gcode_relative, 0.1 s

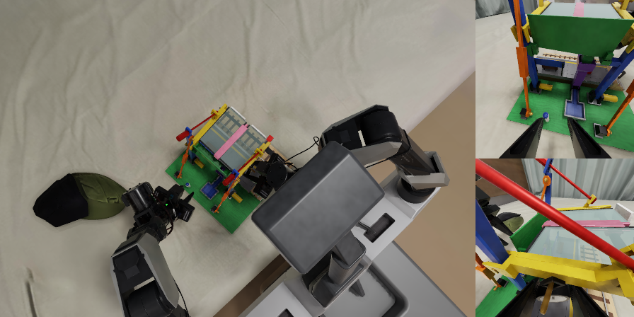R 308 -32 134, 72 27 -64, 35 -94 -1, 33. L 387 144 92, 17 -60 -78, -96 -29 2, 31. Camera 207 104 1060, 15 -14 -98, -67 -74 0

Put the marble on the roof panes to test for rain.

T1 G91 G1 X0.0 Y0.0 Z0.0 A0.0 B0.0 C0.0 S0.0
T2 G91 G1 X1.1 Y0.1 Z0.1 A0.3 B0.3 C0.4 S31.3
